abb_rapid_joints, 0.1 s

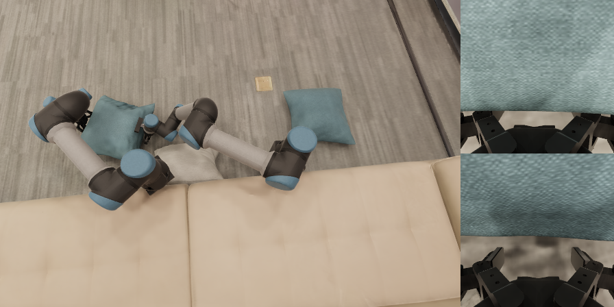R joints -207 5 47 -162 -83 -15, 371 452 52, 11 35 -93, 94 -35 -2, 85. L joints -83 0 47 -115 -102 150, 501 812 47, -16 -39 -91, -94 35 2, 85. Camera -294 10 1534, 30 -5 -95, -15 -99 0
T_ROB_R: MoveAbsJ [-206.7,5.3,46.8,-162.3,-83.3,-14.7], vmax, fine, tool0;
T_ROB_R: g_MoveTo 84.9;
T_ROB_L: MoveAbsJ [-83.3,-0.1,47.0,-114.9,-102.4,150.0], vmax, fine, tool0;
T_ROB_L: g_MoveTo 84.8;

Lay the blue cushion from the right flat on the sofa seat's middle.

T_ROB_R: MoveAbsJ [-207.4,0.9,52.6,-163.3,-81.4,-13.6], vmax, fine, tool0;
T_ROB_R: g_MoveTo 85.0;
T_ROB_L: MoveAbsJ [-85.0,-1.8,48.6,-112.6,-101.7,149.0], vmax, fine, tool0;
T_ROB_L: g_MoveTo 84.9;
